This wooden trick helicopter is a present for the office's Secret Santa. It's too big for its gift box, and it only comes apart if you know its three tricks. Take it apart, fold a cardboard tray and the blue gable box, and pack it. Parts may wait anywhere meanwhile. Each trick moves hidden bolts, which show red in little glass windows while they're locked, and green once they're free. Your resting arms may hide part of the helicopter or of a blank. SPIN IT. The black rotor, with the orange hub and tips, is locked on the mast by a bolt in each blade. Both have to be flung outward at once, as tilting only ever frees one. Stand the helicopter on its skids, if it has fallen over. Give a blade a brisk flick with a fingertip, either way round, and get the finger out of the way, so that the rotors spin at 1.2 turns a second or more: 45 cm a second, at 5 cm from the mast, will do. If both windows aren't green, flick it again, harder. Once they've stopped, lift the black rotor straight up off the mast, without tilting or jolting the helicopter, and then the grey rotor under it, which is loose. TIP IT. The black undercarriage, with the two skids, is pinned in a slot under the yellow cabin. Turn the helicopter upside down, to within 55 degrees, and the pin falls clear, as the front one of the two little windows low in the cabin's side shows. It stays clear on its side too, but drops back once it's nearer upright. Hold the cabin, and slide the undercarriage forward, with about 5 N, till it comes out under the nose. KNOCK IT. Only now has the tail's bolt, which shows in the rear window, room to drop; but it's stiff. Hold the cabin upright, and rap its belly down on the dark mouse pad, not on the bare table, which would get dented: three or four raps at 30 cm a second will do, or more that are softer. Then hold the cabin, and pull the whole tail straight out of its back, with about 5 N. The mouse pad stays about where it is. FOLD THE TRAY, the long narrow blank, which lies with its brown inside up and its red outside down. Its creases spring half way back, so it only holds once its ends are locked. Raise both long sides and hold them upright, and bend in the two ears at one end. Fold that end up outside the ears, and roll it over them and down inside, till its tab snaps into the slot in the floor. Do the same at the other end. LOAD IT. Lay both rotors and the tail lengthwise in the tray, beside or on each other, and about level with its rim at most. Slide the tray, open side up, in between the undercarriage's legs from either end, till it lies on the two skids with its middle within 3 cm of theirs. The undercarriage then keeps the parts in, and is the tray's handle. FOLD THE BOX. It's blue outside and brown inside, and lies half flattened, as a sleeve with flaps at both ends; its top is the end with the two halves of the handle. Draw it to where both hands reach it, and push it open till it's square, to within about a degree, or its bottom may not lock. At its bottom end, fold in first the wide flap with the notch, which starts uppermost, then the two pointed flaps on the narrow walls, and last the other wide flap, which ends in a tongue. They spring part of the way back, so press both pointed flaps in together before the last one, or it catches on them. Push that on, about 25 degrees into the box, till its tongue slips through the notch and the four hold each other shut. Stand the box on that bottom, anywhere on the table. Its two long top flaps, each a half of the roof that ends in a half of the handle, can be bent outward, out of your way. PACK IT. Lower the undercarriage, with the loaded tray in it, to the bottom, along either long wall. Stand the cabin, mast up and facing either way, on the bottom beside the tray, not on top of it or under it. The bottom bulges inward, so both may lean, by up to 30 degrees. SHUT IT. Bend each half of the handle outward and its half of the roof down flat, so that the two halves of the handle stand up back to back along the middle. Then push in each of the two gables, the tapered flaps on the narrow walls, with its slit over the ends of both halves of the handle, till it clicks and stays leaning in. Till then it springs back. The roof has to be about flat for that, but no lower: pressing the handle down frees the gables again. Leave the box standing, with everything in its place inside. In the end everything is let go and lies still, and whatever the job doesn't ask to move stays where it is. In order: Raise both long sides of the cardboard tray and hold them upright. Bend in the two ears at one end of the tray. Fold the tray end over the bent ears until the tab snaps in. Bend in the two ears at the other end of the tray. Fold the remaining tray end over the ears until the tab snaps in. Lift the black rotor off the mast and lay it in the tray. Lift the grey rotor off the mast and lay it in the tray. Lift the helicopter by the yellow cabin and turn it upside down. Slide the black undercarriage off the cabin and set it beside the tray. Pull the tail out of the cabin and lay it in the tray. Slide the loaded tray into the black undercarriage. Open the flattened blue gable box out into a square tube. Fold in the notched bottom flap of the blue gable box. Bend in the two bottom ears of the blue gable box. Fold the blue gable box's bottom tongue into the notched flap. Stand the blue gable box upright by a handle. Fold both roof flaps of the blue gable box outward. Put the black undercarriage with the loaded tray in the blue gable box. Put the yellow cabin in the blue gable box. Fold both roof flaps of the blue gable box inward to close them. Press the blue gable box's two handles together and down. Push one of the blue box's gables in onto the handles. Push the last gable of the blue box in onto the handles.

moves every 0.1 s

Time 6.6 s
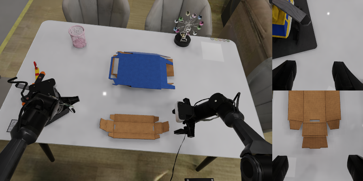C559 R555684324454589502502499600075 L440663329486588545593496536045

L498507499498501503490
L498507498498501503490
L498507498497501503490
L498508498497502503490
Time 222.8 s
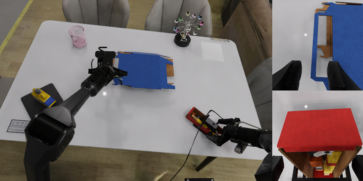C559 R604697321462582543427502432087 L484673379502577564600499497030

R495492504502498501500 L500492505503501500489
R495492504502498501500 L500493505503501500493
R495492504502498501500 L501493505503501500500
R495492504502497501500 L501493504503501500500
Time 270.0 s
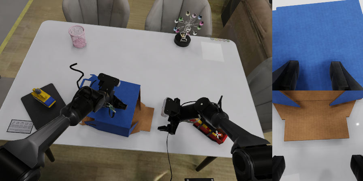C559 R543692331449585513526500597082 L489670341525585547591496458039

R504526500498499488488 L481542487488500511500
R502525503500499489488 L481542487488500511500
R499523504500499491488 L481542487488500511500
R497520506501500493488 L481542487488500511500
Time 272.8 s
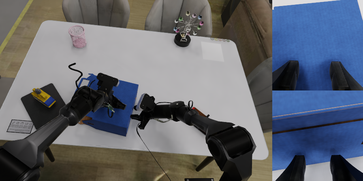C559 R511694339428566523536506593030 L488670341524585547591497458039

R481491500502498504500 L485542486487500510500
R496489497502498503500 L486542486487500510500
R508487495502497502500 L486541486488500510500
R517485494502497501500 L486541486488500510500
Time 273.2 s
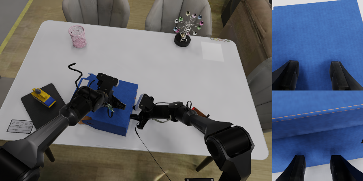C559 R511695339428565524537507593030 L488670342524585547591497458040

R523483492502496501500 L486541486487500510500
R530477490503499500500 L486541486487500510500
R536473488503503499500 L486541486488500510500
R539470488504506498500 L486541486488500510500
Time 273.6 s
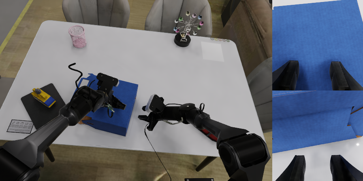C559 R520691337430566526539505592030 L488670342524585547591497458040

R540470488503508497500 L486542486487500510500
R534476491503507497500 L486542486487500510500
R528481493502506497500 L486541486488500510500
R516489496502503498500 L486541486488500510500
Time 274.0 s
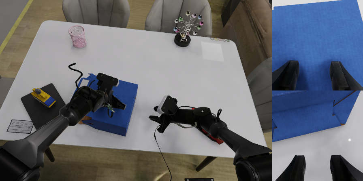C559 R533682333435567535547501588030 L488670342524585547591497458040

R508494498 L486541486487500510500
R503497499 L486542486487500510500
R501498500 L486541486488500510500
R501498500 L486541486488500510500
R501498500 L486541486487500510500
R501498500 L486541486487500510500
R501498500 L486541486488500510500
R501498500 L486542486487500510500
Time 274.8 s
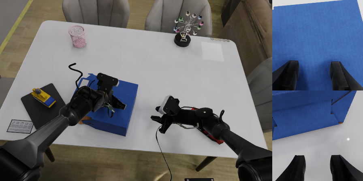C559 R534682333435567535548500588030 L488670342524585547591497459040

L486542486487500510500
L486541486488500510500
L486541486488500510500
L486541486487500510500
L486541486487500510500
R508492499499502501494 L487534487489500509500
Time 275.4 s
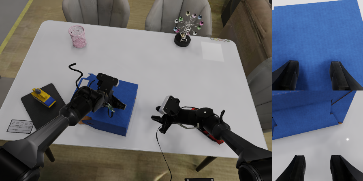C559 R534681333436568536548499588029 L488670342524585547591497459040

R516484499499505501494 L489527488490500508500
R533470495499511502488 L492512491492500506500
R545461490498516503488 L495496494495500504500
R556459482497521502488 L493481497496500501500
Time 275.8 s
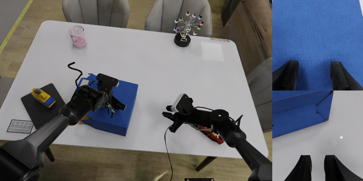C559 R546670331440566545559499580013 L488669339523587543592495460040

R561461476495524500491 L491467503499499499500
R563469468494528498493 L472461503495497497500
R565475464493531497495 L453464500488496496500
R560484464492532497500 L441469494490493490500
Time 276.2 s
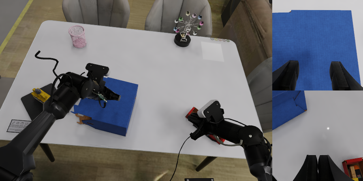C559 R566658319457569558581500559000 L480654339529588539593484467040

R555490466493532497500 L439472490495490483500
R541496475494527497500 L439490494498488476500
R531499485496521498504 L440510498497487471500
R519502496498513500500 L445534505498491470500
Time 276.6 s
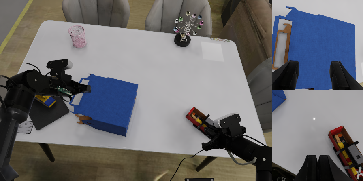C559 R578655307476574562593499537000 L460647338545578544589458482040

R512503504499508501500 L452546509500494471500
R508503509500505501500 L461546511504496476500
R507502510500504501500 L467543512507496480500
R507502511500503501500 L477533509506497485500
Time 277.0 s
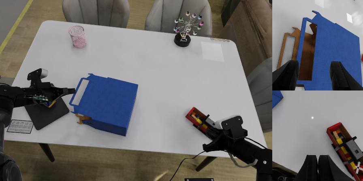C559 R578655306477575562594500535000 L447658341557565551579441487040

R507502511500503500500 L485525506505498489500
R507502511501503500500 L495516502502500491500
R507502511501503500500 L501512499500502493500
R507501512501503501500 L504510498498503493500
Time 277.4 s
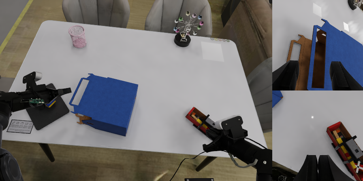C559 R579655306477575562594500534000 L442662343557558558578439486040

R506501512501503501500 L505510497497503493500
R506501512 L505510496497503493500
R506501512 L506510496497503493500
R506501512 L506510496497504493500
R506502512 L506510496497504494500
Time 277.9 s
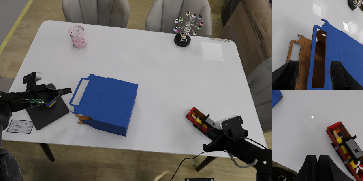C559 R579655306477575562594500534000 L442662343557558558577438486040

R506501512 L506510496497503494500
R506501511 L506509497497503493500
R506501512 L505509496497503493500
R506502512 L505509496497503493500
R506501512 L506509496497504493500
R506501512 L506509496497504494500
R506501512 L506509496497504494500
R506501512 L506509496497504493500
R506501512 L506509496497504493500
R506502512 L506509496497504493500
R506500510 L506509496497504493500
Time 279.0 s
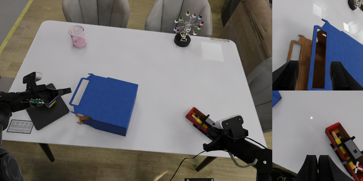C559 R579655307478575563594499534000 L442662344557558558578438486040

R504500508 L506509496497504493500
R503501507 L506507496497503494500
R503501507 L506504496498503496500
R503501507 L504501497499502498500
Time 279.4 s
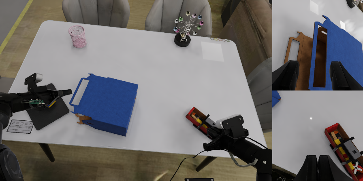C559 R579655307479574563594499533000 L442664343560557556575435486040

R503501507 L503500498
R503501506 L503500498
R503501506 L508509501499503497500
R503501506 L513518505499505496500
R503501506 L516522507499505495500
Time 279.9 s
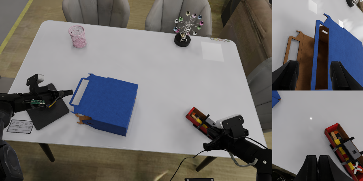C559 R579655307478574563594499533000 L444667344562556554573433486040

R503501506 L518521508500505496500
R503500506 L517516509500503497500
R502500504 L516513509500503499500
R501500502 L512507505
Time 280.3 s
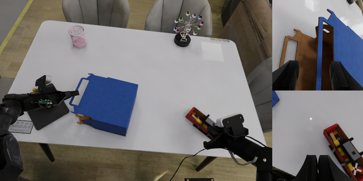C559 R580655308479574564595500532000 L448673347565555553571431485040

L509503501
L506499499
L505498499
L505498498
L505498498
L505498498
L505498498
L505498498
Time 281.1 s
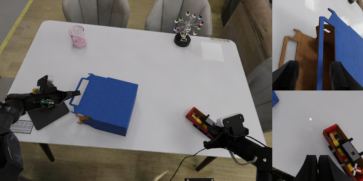C559 R580655308479574564595499532000 L448674348565555552571431485040

L505498498
L504498499
L503498499
L502499499
L502498499
L502498499
L502498499
L502498499
L502498499
L502498499
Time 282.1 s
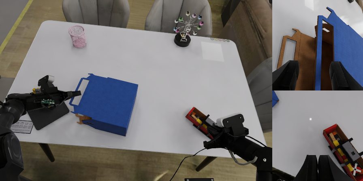C559 R580655308479574564595499532000 L449674347565555552571431484040

L502499499
hold
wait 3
L500499500501500500495
L500499500501500500495
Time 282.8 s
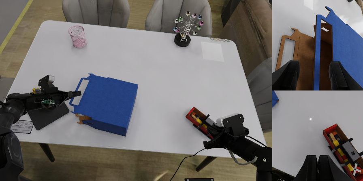C559 R580655308479574564595499532000 L450674347566555552571431483037

L500500500500500500495
L500500500500499499495
L500500500500499499495
L500500500500499499495
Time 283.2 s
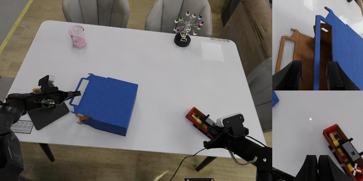C559 R580655308479574564595499532000 L450673347566555552571431483030

L500500499500500499495
L500500499500500500495
L500500499500499500495
L499501499499499500495
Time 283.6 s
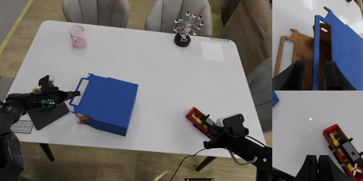C559 R580655308479574564595499532000 L450673347566554552570431482023

L499501499499499500495
L499501500499499499495
L499501500499499500495
L499501499499499500495
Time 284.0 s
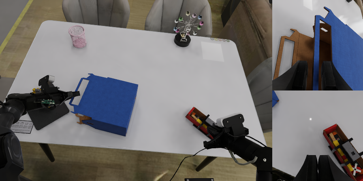C559 R580655308479574564595499532000 L450673347566554552570431482016

L499501499499499499495
L499501500499499500495
L499501499499499500495
L499501499499499499495
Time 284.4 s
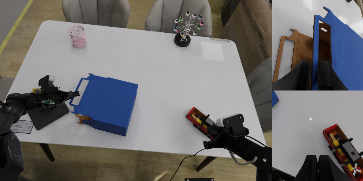C559 R580655308479574564595499532000 L450673347566554552570431482009

L499501500499499499495
L499501500500499500495
L499501499500499500495
L499501499499499500509
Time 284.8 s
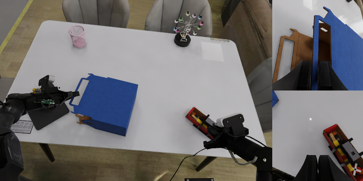C559 R580655308479574564595499532000 L450673347566554552570431482008

hold
hold
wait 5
L504487498500499497500
L509473496500499494500
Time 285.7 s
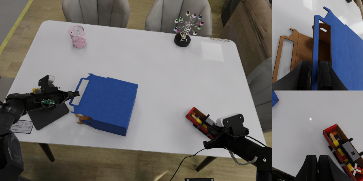C559 R580655308479574564595499532000 L450672347566554552570430484008

L514464495500499493500
L518460494500500493500
L521460495501501497500
L522460495503500500500
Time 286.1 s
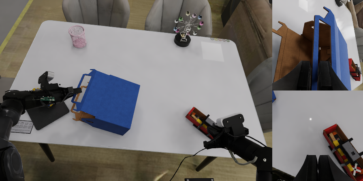C559 R580655308479574564595499532000 L455661345569550553566426485008

L524461495504500504500
L524463496504499507500
L523466498505497509500
L523468499505496509500
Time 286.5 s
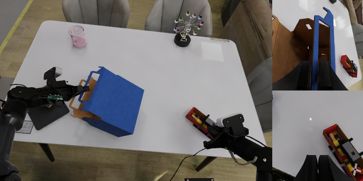C559 R580655308479574564595499532000 L464651341567553552569430482008

L523469500506495510500
L523470502507495510500
L524471504508494511500
L524471506508493511500
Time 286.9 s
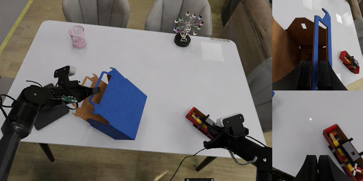C559 R580655308479574564595499532000 L475643336563558552575438478008

L524471507509492510500
L524471508511492510500
L527471509512492509500
L530470511514492508500
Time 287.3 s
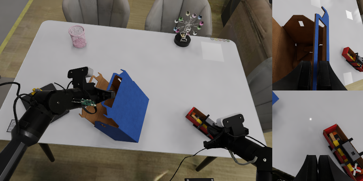C559 R580655308479574564595499532000 L486639331555565552583448478007

L531470512514493506500
L531471514515494504500
L529474516514495502500
L528478517514497502500
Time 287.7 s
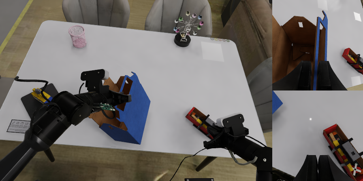C559 R580655308479574564595499532000 L496635327546568557588456481007

L523480517513498501500
L518480518513499500500
L512480519513500499500
L510480519513500498500
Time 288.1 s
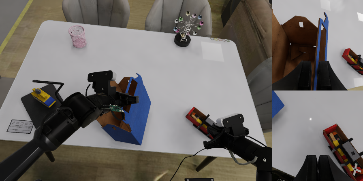C559 R580655308479574564595499532000 L500635327544569557589458483007

L508480519513501498500
L508480519513501498500
L507480519514501498500
L507480519513501498500
L507480519513501498500
L507480519513501498500
L507480519513501498500
L508480519513501498500
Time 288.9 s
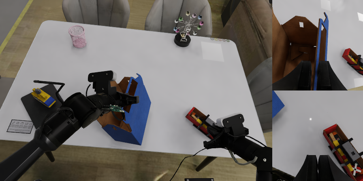C559 R580655308479574564595499532000 L500635326543569557589458483007

L508480519513501498500
L507481517512501497500
L507482516512501497500
L508482516512501497500
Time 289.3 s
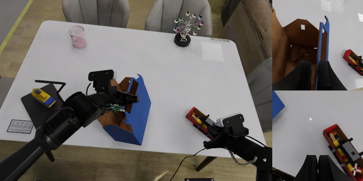C559 R580655308479574564595499532000 L500635327543569559590459482007

L508482516512501497500
L508482515511501497500
L508482515511502497500
L508482515511502497500
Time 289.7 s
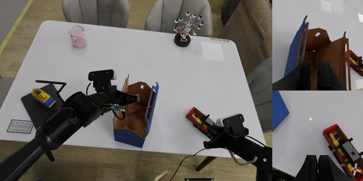C559 R580655308479574564595499532000 L500635328543569559590460482007

L507482515511501497500
L507482515511501497500
L508483515511501497500
L507483515511502497500
L508482514511502497500
L507482515511501497500
L507483515511501497500
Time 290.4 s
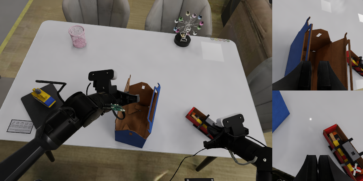C559 R580655308479574564595499532000 L500635328543569559590460482007

L512482511511501496538
L516481507512501497538
L525479500513500497524
L530478494514500497505
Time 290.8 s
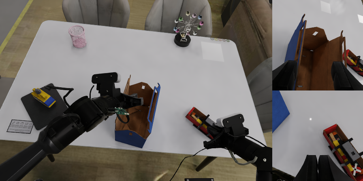C559 R580655308479574564595499532000 L504634325542567561590460482044

L533482491514500496500
L534486491513500496500
L534494491513500497500
L534502490512501498500
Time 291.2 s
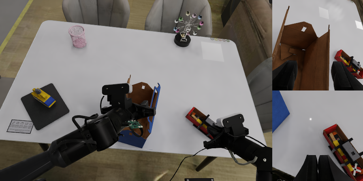C559 R580655308479574564595499532000 L512634318542563565590459483044

L532506490512501499500
L532507490511502499500
L524501496511503499500
L516495501510504499500
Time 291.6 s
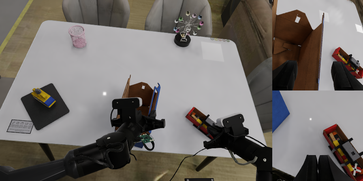C559 R580655308479574564595499532000 L518639313540561568590459484044

L510491505509504500500
L510489506509505500500
L510489506509505500500
L509489507509505500500
L509489507509505500500
L509489507509505500500
L509489507509505500500
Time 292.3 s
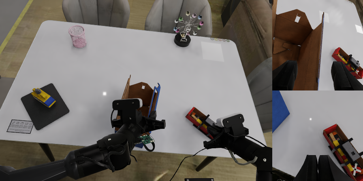C559 R580655308479574564595499532000 L518639313540561569590459484044

L509489507509505500500
L508491506508504500500
L506493504506503500500
L503496502504502501500
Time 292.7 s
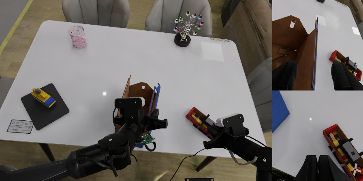C559 R580655308479574564595499532000 L520637314542557571589459479044

L502497501
L502498501
L502498501
L502497501
L502497501
L502497501
L502497501
L501497501
L502496501
L502496501
L501497501
L501497501
L504501505
L506505509
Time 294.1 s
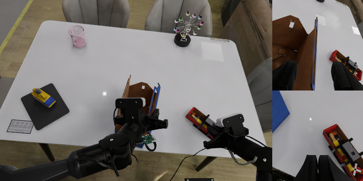C559 R580655308479574564595499532000 L521637314543557571589460479044

L508509513
L508511515
L507511515
L507510515
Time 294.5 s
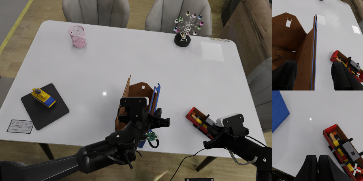C559 R580655308479574564595499532000 L524643318543557570589461477044

L504504511
L502500507
L499496504
L499495503
